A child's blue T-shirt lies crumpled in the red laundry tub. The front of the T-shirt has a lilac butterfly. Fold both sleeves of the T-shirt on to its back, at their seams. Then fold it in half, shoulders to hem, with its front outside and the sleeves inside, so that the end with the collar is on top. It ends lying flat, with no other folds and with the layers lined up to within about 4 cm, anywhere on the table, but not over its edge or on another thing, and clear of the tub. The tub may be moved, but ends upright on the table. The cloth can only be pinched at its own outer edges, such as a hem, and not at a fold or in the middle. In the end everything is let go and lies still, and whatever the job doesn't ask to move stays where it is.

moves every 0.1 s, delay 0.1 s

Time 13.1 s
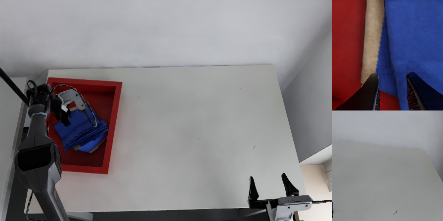C564 R574715296497519598600493504094 L403748366502599514550511414025

L487498510497510506500
L487506507497510506500
L489508505497509505500
L490507505498508505500
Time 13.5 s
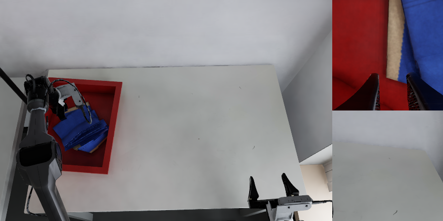C564 R574715296497519598600493504094 L399746370498599514541514410025

L491506505498507504500
L492505504499506504500
L492504504499506504500
L492504504499506505500
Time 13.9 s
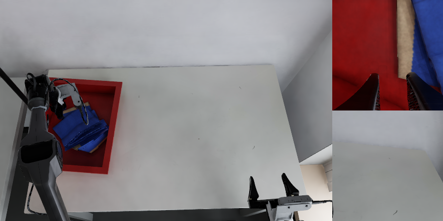C564 R574715296497519598600493504094 L398748372496599514535515407025

L493503503499505504500
L495503500499503503500
L497502499
L497502499
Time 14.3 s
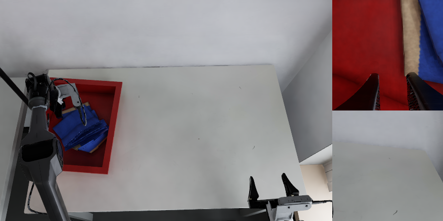C564 R574715296497519598600493504094 L396748374495599515531516406025

L497501498
L497502498
L497501499
L498501499
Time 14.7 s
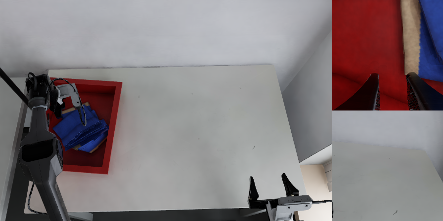C564 R574715296497519598600493504094 L396748374494599514530516406025

hold
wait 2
L501502499499499499500
L503505498499498498500
L503507497499497497500
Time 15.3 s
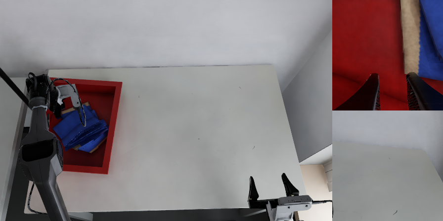C564 R574715296497519598600493504094 L396749373493599514529515406025

L504508496498497497500
L505510495498496496500
L506511495498496496500
L506511495498496496500
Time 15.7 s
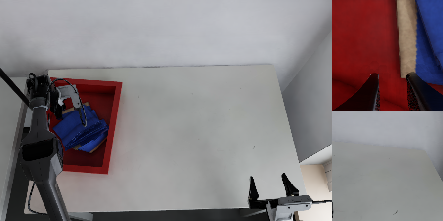C564 R574715296497519598600493504094 L396750372494599512531513406025

L506511495498495496500
L506511495498495496500
L505510497499496496500
L504510498500497497500
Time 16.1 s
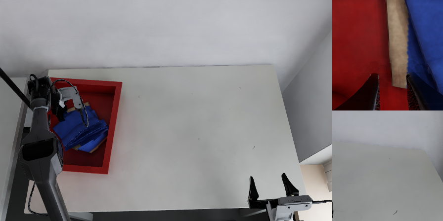C564 R574715296497519598600493504094 L397753371497599510534510406025

L503509499
L502509499
L502509500
L502509500
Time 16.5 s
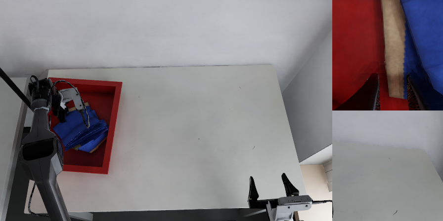C564 R574715296497519598600493504094 L398755370497600509535510407025

L502510500
L502511500
L500500500500500500500
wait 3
L500502500500499500488
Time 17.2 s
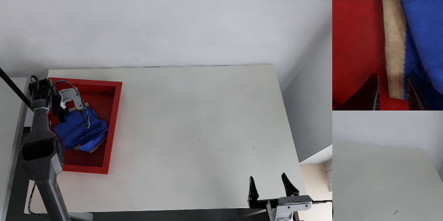C564 R574715296497519598600493504094 L398755371497599510535510407026

L500503500500499500488
L500503500500500500479
L500503499500500500485
L500503499500500500489
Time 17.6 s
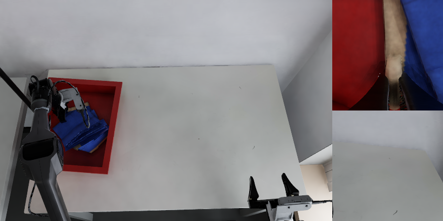C564 R574715296497519598600493504094 L398755371497599510535510407012

L501502499500500500489
L501502499500500500489
L500502499
L500502499
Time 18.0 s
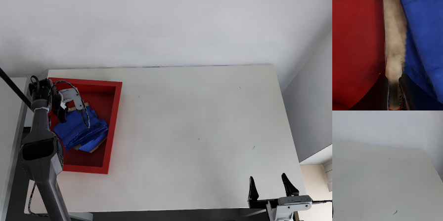C564 R574715296497519598600493504094 L398755371497599510535510407012

L500502499
hold
hold
R500497501494499495495 L500499497498499499490
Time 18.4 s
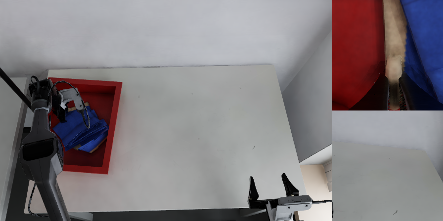C564 R574715296497519598600493504094 L398755371497599510535511407012

R500495502488499490495 L500498495
R497490504485496486492 L500492495
R495481506485494484494 L499485496500499500490
R492478508486491485491 L499476497501499500490
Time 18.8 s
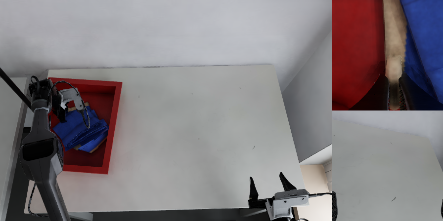C564 R574716297496533594598484509086 L398755371497599510535511407012

R489477510487489486494 L499468499503499501490
R486476512488486488492 L498461502506499502490
R484475515489484489494 L498456504508499502490
R484477515492484490491 L500452506509501504490
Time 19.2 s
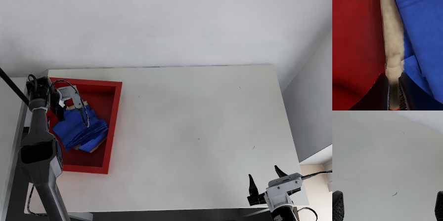C564 R570711299491549587592472525075 L398748371496599514534514407012

R488480512496487495494 L500464504507501503490
R487478513498485496500 L503463506507503504490
R489480511499488498500 L504471506506503503490
R487480511500488499500 L510466510507506506490
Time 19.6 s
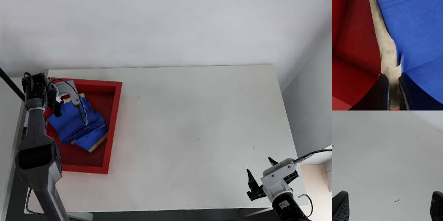C564 R567707303484556581585466541068 L398738372493598520533521408012

R487481510500489500500 L515459515510509508490
R488483508500490501500 L515459516510509509490
R488483507500491501494 L518456519512511510490
R488483507500491502494 L519454521513512511490
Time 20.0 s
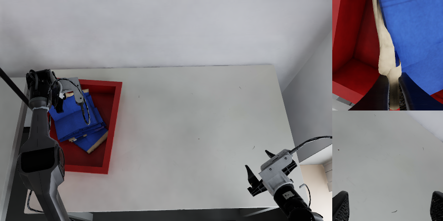C564 R566704306478557579579463549067 L403730375489596526523528407012

R488484506500492503500 L516457520513511510490
R488483506501492503500 L517454520514511510490
R488483506501492503500 L519452520515511510490
R488484505501493504500 L518453519514510510490
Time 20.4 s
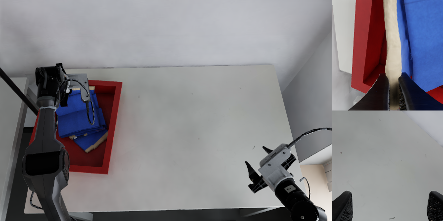C564 R565702309474558577575461554063 L409721379485592536509537408012

R488484504501493504500 L519450518515510510490
R487483504501492504500 L522448518516511511490
R488483504501492504500 L521449518516511510490
R487483504502492504495 L521446517517511510490
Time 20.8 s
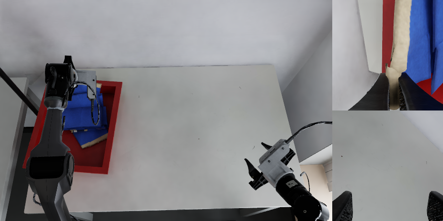C564 R564700311471558576571460558063 L417712382482587545495545411012

R487483504502492505495 L522444516518511510490
R487483504502493505500 L522444515518510510490
R487483504502493505500 L523442514518510510490
R487483503502492505500 L524441513518511510490
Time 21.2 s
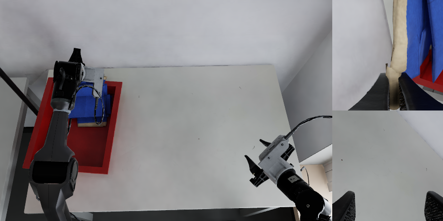C564 R563698313468558575568459561059 L424702385480580556481553417012

R487482503502492505500 L524440512519511509490
R486482503502492505500 L525439510520511509490
R486482503503492505500 L525437508520510509490
R486482502503492505500 L525435507520510509490
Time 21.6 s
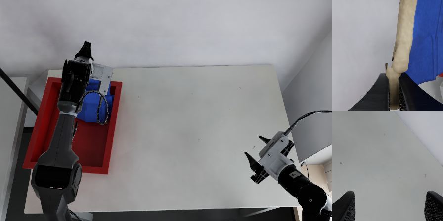C564 R563697315465557574565457563059 L433691387481573566467559426012

R487483500502493506500 L517446507517508507490
R487482500502493506495 L517446505518508506490
R487482501502493506495 L520443504519508507490
R486481502503492506500 L523436502521509508490
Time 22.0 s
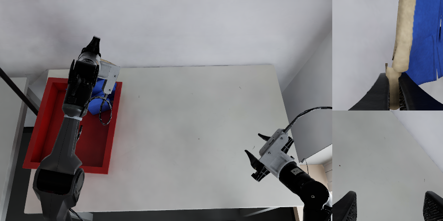C564 R562696316463556574563456565055 L440682387483566574457563435012

R486482500503493506500 L518445503518507506490
R486482500503493506500 L518443501519507505490
R486481500503493506500 L519440499520508506490
R486481501503492506500 L522435497521509507490
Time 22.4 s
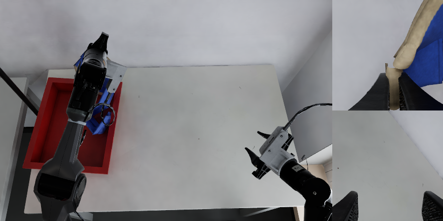C564 R562694318461556574560455566054 L446673386486558580449565444012

R486482499503493506500 L517443499519507505490
R486481499503493506500 L517441497520507505490
R486481500503493506500 L519439494520508505490
R485479501503492507500 L521433492522509506490
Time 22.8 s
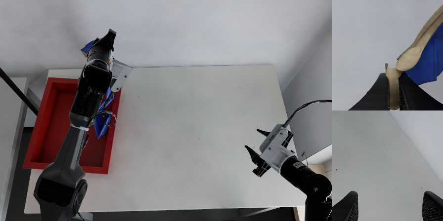C564 R562694320460555573558454567054 L452664385489550586442567454012

R485481499503493507500 L517442494519507504490
R485480498503492507500 L516441492520507504490
R486480499503492506500 L517438489521507504490
R485479500504492506500 L520433486523508505490
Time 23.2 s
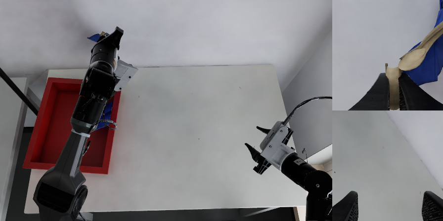C564 R562693321458555572557453568054 L458654382494541591436569465012

R485480498504493507500 L515441490520506503490
R485480498504492507495 L514439488520506503490
R486479499504492507495 L515437485521507504490
R485478499504491507500 L518433480523508504490
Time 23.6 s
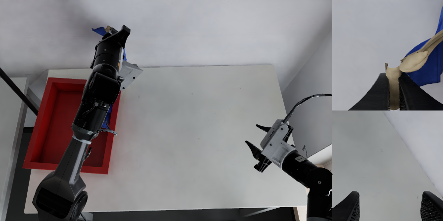C564 R562692323456553572555452569051 L464645379498532595432569475012

R485479498503492507500 L513441485521506503490
R485478497504492507500 L512440483521506502490
R485478498504492507500 L513438480521506503490
R485477498505492507500 L515436477522507503490
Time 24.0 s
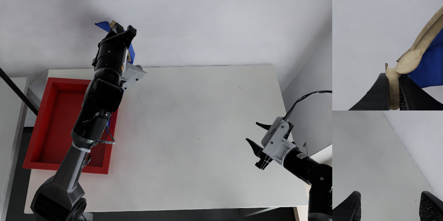C564 R562691324454553572553451569050 L469635374503522597429569487012

R485478497504492507500 L511442480520506502490
R485478496504492507500 L508445482520505501490
R484478496504492507500 L506449483519504501490
R484478496504493507500 L507451484518504501490
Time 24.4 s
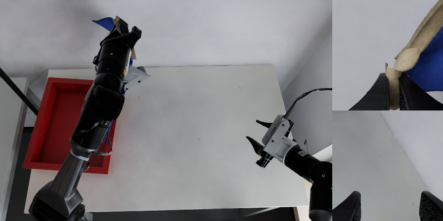C564 R562690325453552572551450570050 L472626369508513599427568497012

R484478496504493507500 L506454485517504501490
R484479495504493508500 L505457486516504501490
R484479495504493508500 L504459487515503501490
R484479495503493507500 L503461488515503500490
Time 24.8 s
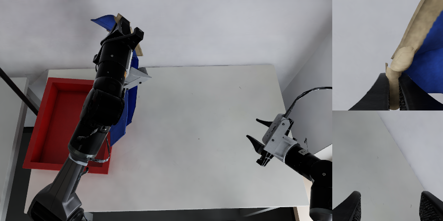C564 R562689326452551572550449570050 L474621366510508599426567502012

R485480494503493507500 L503462489515503500490
R484480494503493507500 L503463489514503500490
R484480493503493507500 L504464490514503500490
R484480494503493507500 L503467491513502500490
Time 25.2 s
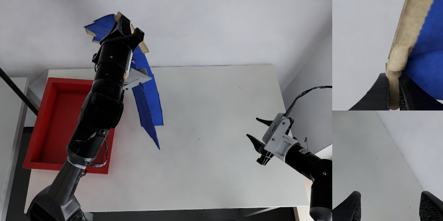C564 R562689327452550572550448569050 L475618364511504599426567506012

R486483494503494507500 L502468493513502500490
R490489494502495505500 L501469493512502500490
R492492495501496504500 L501470494512502500490
R492493495500496503500 L501470494512502500490
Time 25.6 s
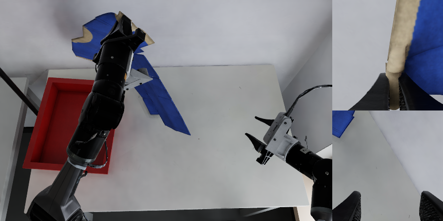C564 R560686326448547572550448570050 L475617364512503599425566507012

R493494496500497503500 L501471494511502499490
R496496497 L501476495510502500490
R498498499 L501485497507501500490
L502493500504501501490
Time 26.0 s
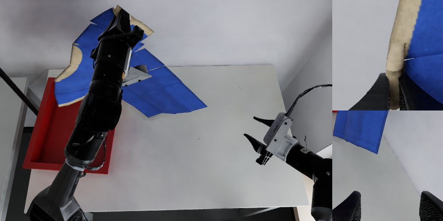C564 R558684325445545570549450571050 L475611363513495599426566513012

hold
hold
L500502501
L500502501
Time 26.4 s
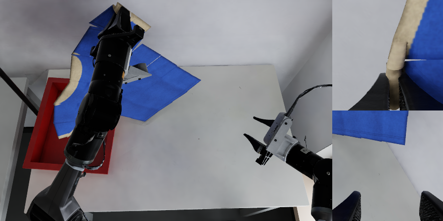C564 R558684325445545570549450571050 L476609363514492599426565516012

L500502501
L501502500
L501502500
L501502500
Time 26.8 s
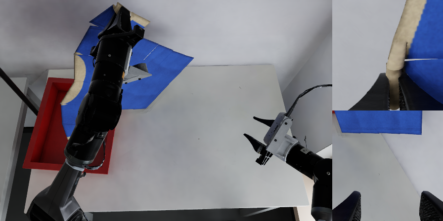C564 R558684325445545570549450571050 L476609363514492599426565516012

hold
hold
hold
hold
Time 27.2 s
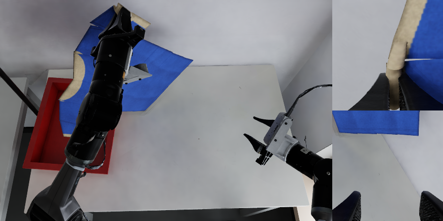C564 R558684325445545570549450571050 L476610363514493599426565515012

hold
hold
hold
hold
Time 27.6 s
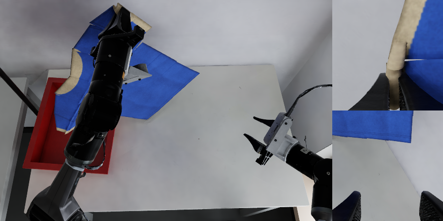C564 R558684325445545570549450571050 L476610363514493599426565515012

hold
hold
hold
hold
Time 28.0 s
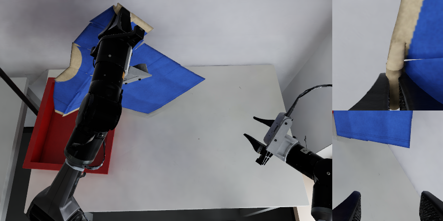C564 R558684325445545570549450571050 L476610363514493599426565515012

hold
hold
hold
hold
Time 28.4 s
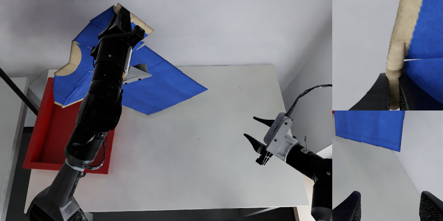C564 R558684325445545570549450571050 L476610363514493599426565515012

hold
hold
hold
hold
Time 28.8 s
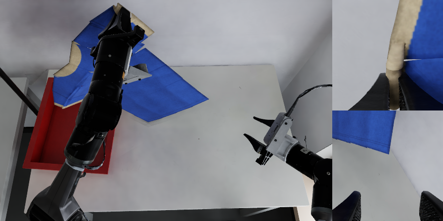C564 R558684325445545570549450571050 L476610363514493599426565515012

hold
hold
hold
hold
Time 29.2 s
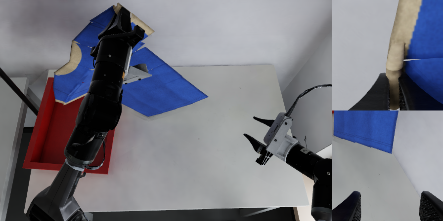C564 R558684325445545570549450571050 L476610363514493599426565515012

hold
hold
hold
hold
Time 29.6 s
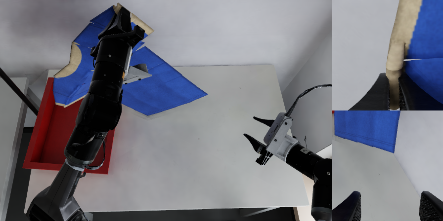C564 R558684325445545570549450571050 L476610363514493599426565515012

hold
hold
hold
hold
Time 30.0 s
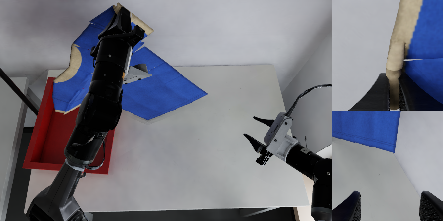C564 R558684325445545570549450571050 L476610363514493599426565515012

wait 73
R498504514498502499500
R497509528495504498500
R497512536494505498500
R496515540494506497495
R492516541495506496495
